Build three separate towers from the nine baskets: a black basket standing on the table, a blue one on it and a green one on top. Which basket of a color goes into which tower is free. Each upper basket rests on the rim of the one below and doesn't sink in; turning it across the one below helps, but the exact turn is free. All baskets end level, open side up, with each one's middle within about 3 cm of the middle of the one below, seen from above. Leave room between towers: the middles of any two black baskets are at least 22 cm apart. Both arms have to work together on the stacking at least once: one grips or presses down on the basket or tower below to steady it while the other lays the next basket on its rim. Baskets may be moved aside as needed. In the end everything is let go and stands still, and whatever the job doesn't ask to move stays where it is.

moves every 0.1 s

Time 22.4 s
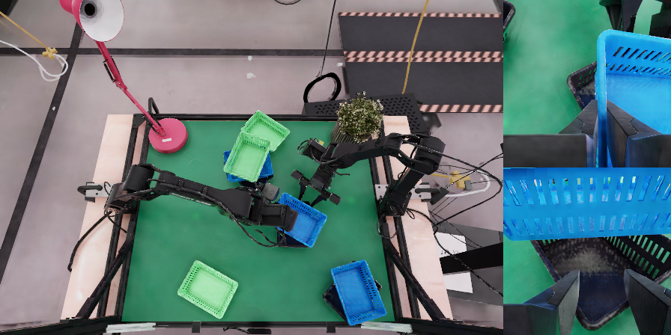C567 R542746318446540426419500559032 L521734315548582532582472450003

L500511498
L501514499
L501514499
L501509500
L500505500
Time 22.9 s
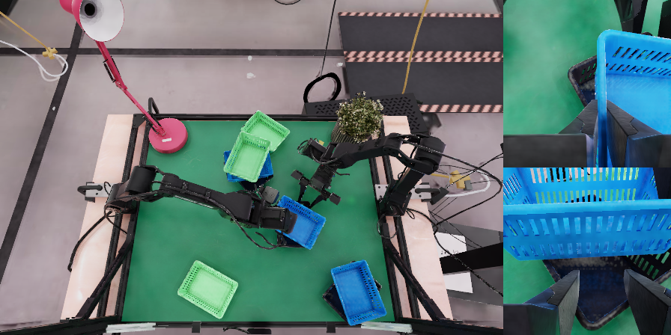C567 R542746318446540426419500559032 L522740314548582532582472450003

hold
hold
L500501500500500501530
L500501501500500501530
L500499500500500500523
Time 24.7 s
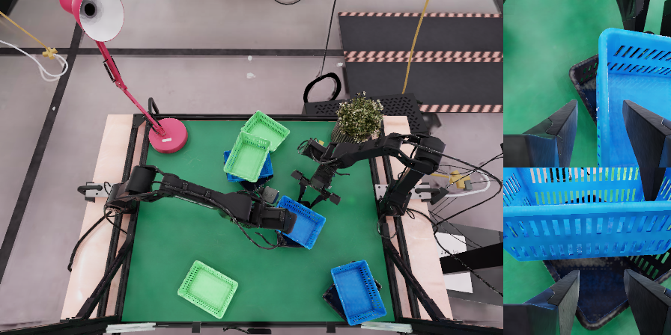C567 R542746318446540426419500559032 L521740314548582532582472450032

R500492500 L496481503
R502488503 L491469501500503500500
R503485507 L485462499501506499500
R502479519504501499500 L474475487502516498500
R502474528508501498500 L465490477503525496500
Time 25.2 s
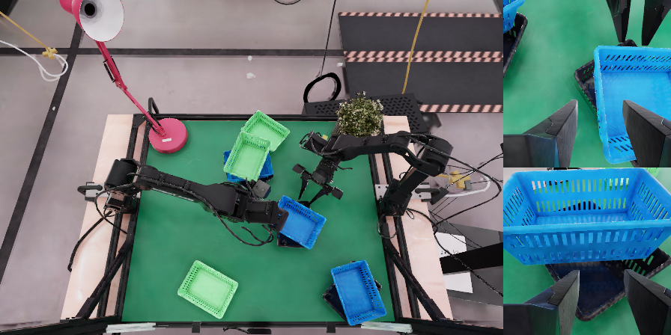C567 R543740323447545428420500559032 L513727312554580526573471439032

R497477547516503494500 L455500467504533495500
R492485561521504490500 L448501462505538494500
R488491570525505489500 L445503459505540494500
R488495569525505489500 L444505459505541494500
R488496569525505489500 L445511459505541493500
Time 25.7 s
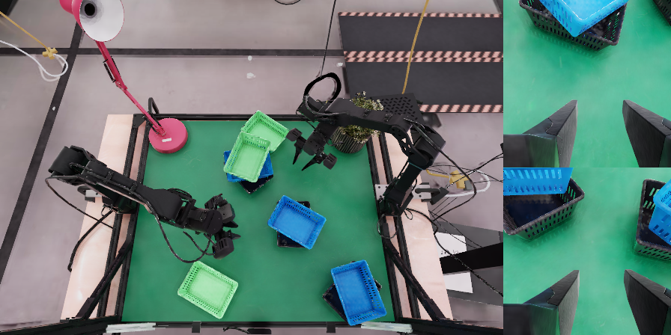C567 R539734354453576455423490563032 L487728292567573490516472405032

R488497570525505489500 L445516460505541493500
R489498566523504490500 L449519463505538494500
R490498561521504491500 L453520466504535494500
R493498545516503493500 L466516474503526496500
R495498532512502495500 L476511483502519497500
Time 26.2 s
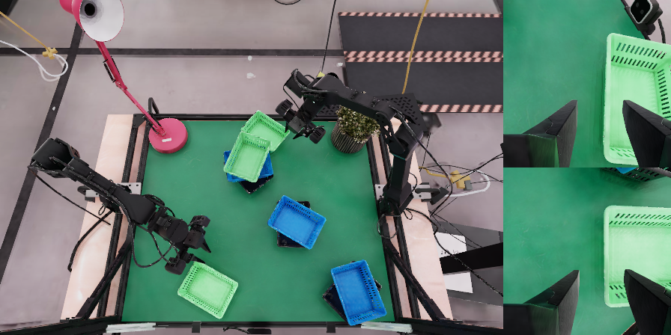C567 R534734382465593487424480562032 L465736276558569457459480411032

R497498515505501498500 L489504492501509498500
R498499505 L496502498
hold
hold
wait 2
R496509499 L506507495
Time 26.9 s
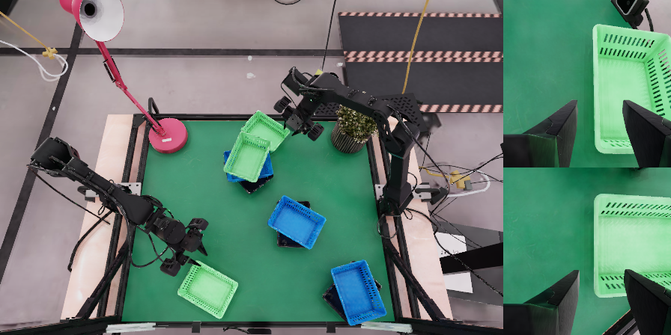C567 R533735384466594490424480562032 L463737275556569455454480413032

R492519498 L512514490
R486534497 L520527482
R483545497 L524537477
R485540498 L521532480
R489529498 L516523486
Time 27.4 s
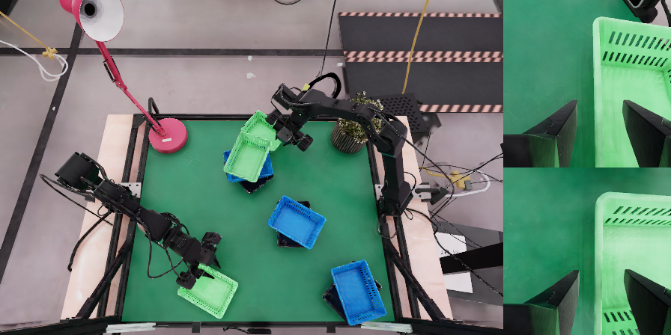C567 R527752383466594489424480562032 L472751266557569455454480413032

R494513500500500500468 L508512493499500500468
R499506500500500500468 L503504498499500500468
R499500500500500500481 L500501500500500500481
hold
hold
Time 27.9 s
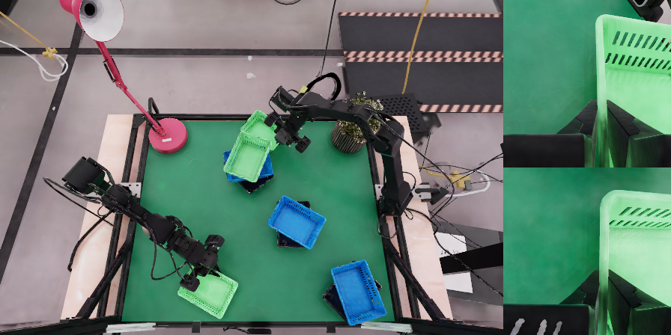C567 R526754383466593489424479561003 L474753265557568454454480413004

hold
R502492501 L499493500
R503483501 L500484500
R508468506 L500470500
R512459509 L500460500
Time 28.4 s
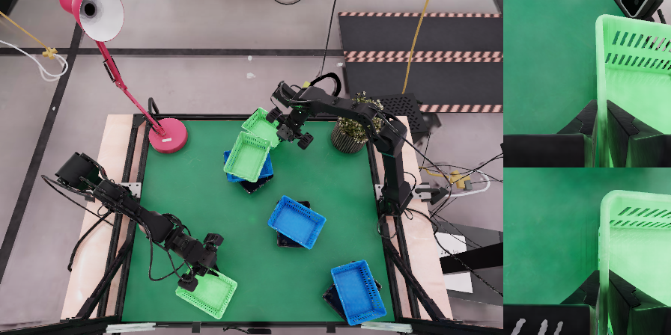C567 R528746384467594489424481562002 L474745265556569455454480413004

R513460513 L499461500
R513467512 L499467501
R507482508 L500481501
R502492502 L501493500
hold
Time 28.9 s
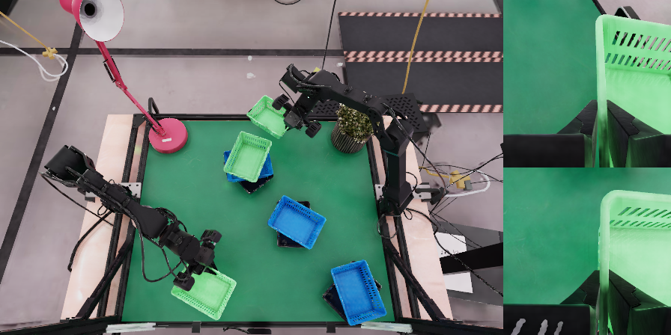C567 R532736388467594489424481562002 L473735265556569455455480413004

hold
R499498501
hold
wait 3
R503492494502498502499
R506485488503496504499
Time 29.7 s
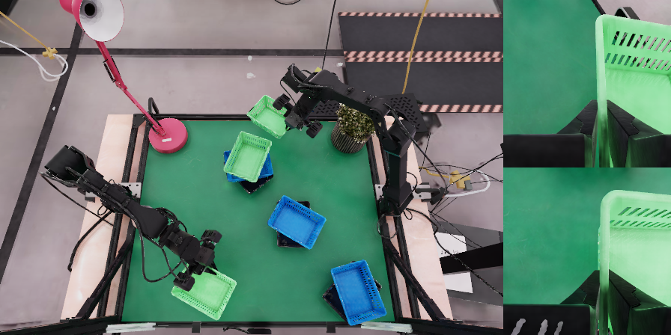C567 R533734387465593490424478561002 L474735265557569455455480413004

R510470477505492507499 L504497504500497500497
R513460470507489509499 L509493509500494500497
R516451463508487510499 L518488516500489500497
R518448460508487511499 L524484521500485500497
R518447459508486511499 L532478527499481500497
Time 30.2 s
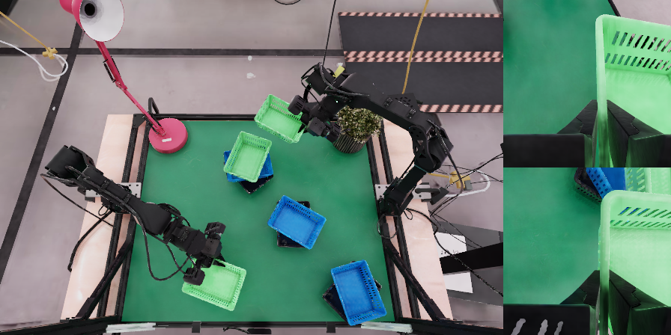C567 R540711370452587493419458541002 L481729272564569465470480407004

R519449458508486510499 L535477531499478500497
R521456452506486510499 L538475533499477500497
R523463448505486510499 L538476534500476500497
R526478442503485508499 L539480535500476500497
R528489438501485507499 L539483536499476500497
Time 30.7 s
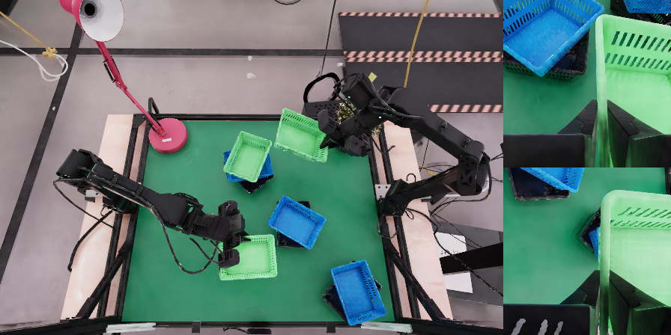C567 R551693344440579486420442516002 L501719289573568492509480403004

R529498436497485506499 L540492536499476500497
R529500436496485505499 L541497537499476500497
R529501435493485502499 L541503536500476500497
R529501435492485500499 L541506536500476500497
R529501436491485497499 L536507532500479500497
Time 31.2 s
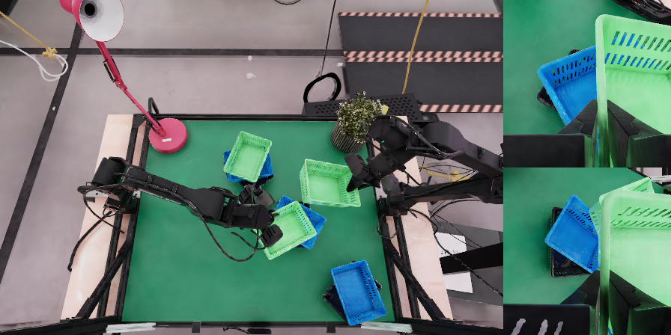C567 R566692312443573463421439501002 L521719307570568522547479414004

R529501437491485496499 L530505528499482500497
R527500443493487494499 L522503520499488499497
R525500447494487492499 L515502514500491499497
R524500450497488491499 L507501507500496500497
R524500450499489491499 L503500502
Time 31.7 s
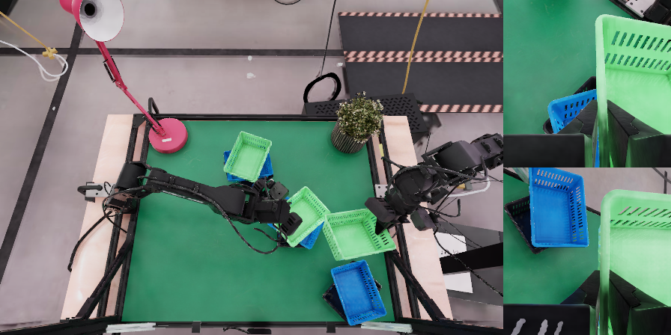C567 R580691284463574444416447487002 L529721314565568533561479423004

R525504447503488491499
R526508444506487491499
R521528455510485492499
R515545468512485493499
R508556485513486495499
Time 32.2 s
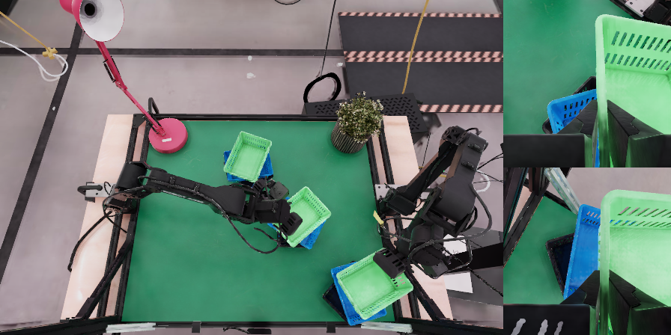C567 R590705263487586451416465460002 L529721314565568533561479423004

R504559494512488495499
R500547499509492496499
R500533499507494498499
R500515499503497499499
R500505500
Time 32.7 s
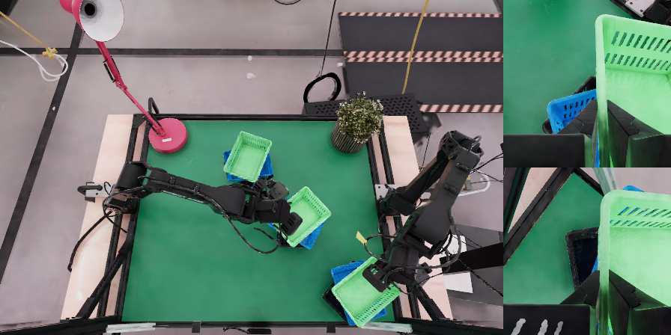C567 R591722262497592461420474446002 L529721314565568533561479423004

hold
hold
hold
R500504500 L500504500
R500508499 L501509501
R501512499 L501512500
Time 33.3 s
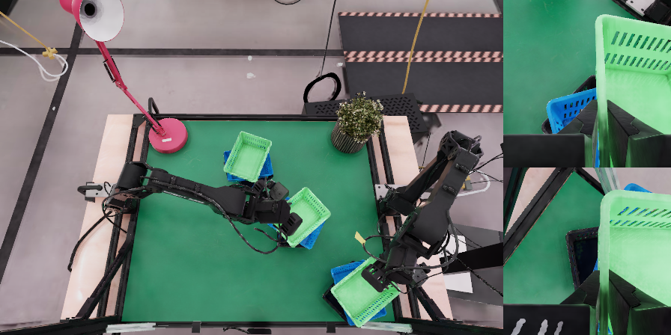C567 R590724262497592461420474446002 L529723314565568533561479423004

R500511499501499501499 L500512500
R500507500 L500508501
R500504500 L500505500
R500502501500500500531 L500503500500500500529
R500501501500500499531 L500502500500500500529
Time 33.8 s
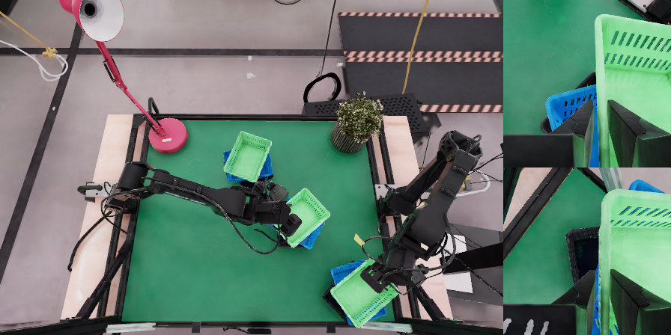C567 R590727262496592461420474446018 L530725315566568533561478423019

R501501501500500499522 L500501500500500500522
L500501500500500500505
hold
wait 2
R501492501 L498493501
R502485502 L497485502
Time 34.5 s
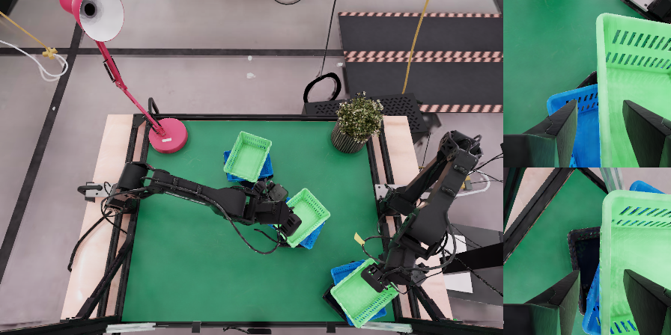C567 R591725262497592461420474445031 L529725315565568533561479424032

R502472507500502501500 L493471507
R501465511500504501500 L489461511499499500500
R491471523499511503500 L476464521497497500500
R480480533498517505500 L466471530496496501500
R474489538498520506524 L464481533496496501523
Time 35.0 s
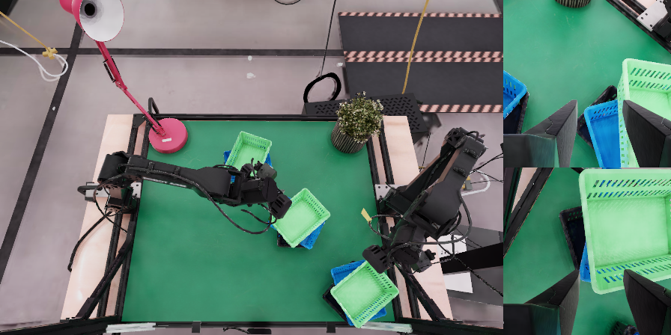C567 R586712272485591461414469460036 L519709325564570533564476427037

R473493538498521507524 L466484531496496501523
R480496529499516505514 L475490522497497501514
R486498521500511503500 L482492515
R493499510500505501500 L491497507
R498499503 L497499502
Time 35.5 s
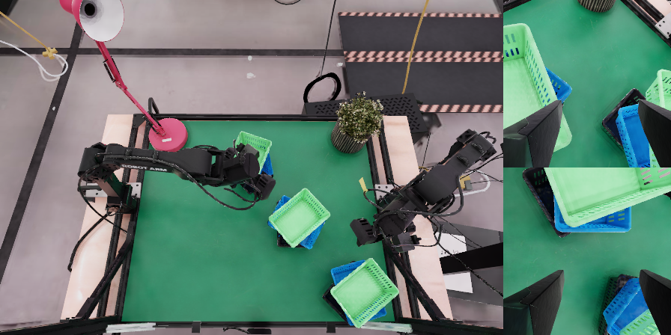C567 R578710283471589464410463480054 L509705333562572533567474430055

hold
hold
hold
hold
hold
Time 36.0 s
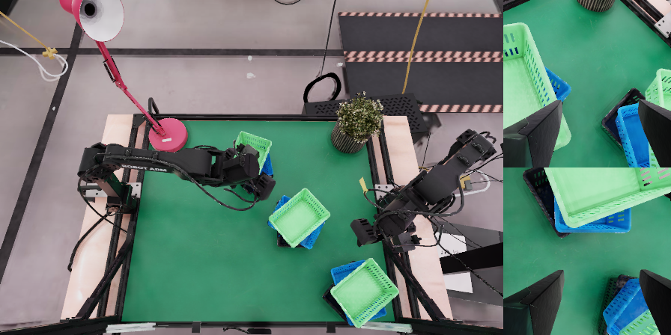C567 R578710283471589464410463479054 L509705333562572533567474430055

hold
hold
hold
hold
hold
